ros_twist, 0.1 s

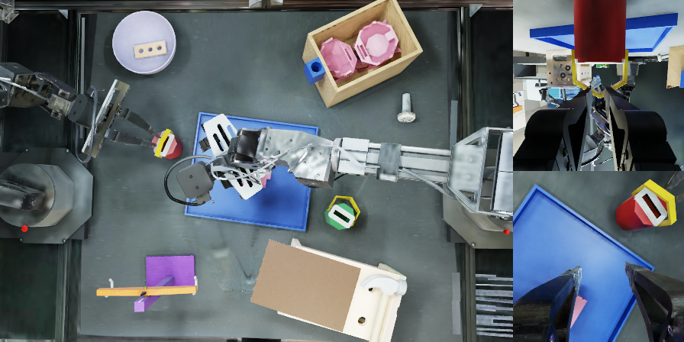R 71 101 98, -2 52 -85, 86 45 25, 42. L 112 220 97, -39 -87 -31, 91 -41 0, 11. Camera 0 -8 853, 7 3 -100, 1 -100 -3

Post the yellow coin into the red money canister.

right_twist: {linear: {x: -0.005, y: -0.048, z: -0.001}, angular: {x: -0.48, y: -0.20, z: 0.32}}
right_gripper: {position: 0.043}
left_twist: {linear: {x: 0.024, y: 0.058, z: -0.040}, angular: {x: 0.02, y: 0.04, z: 0.04}}
left_gripper: {position: 0.044}
